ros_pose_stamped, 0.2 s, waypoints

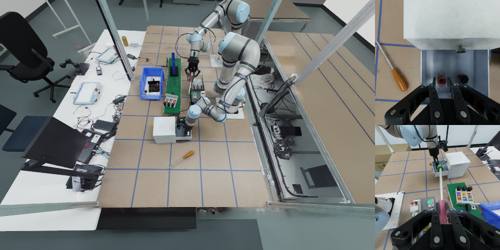R 397 283 265, 9 62 -78, 99 -14 0, 20. L 434 684 84, 15 1 -99, 7 -100 0, 35. Camera 461 1142 1032, -4 -49 -87, -100 0 5
right_pose: {position: {x: 0.3966, y: 0.2834, z: 0.2654}, orientation: {x: -0.712, y: -0.620, z: -0.250, w: 0.216}}
right_gripper: {position: 0.0203}
left_pose: {position: {x: 0.4342, y: 0.6845, z: 0.0843}, orientation: {x: -0.996, y: -0.034, z: -0.076, w: 0.004}}
left_gripper: {position: 0.0348}

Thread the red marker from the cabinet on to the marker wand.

right_pose: {position: {x: 0.3966, y: 0.2834, z: 0.2653}, orientation: {x: -0.711, y: -0.620, z: -0.250, w: 0.216}}
right_gripper: {position: 0.0003}
left_pose: {position: {x: 0.4340, y: 0.6845, z: 0.0798}, orientation: {x: -0.996, y: -0.033, z: -0.077, w: 0.004}}
left_gripper: {position: 0.0352}
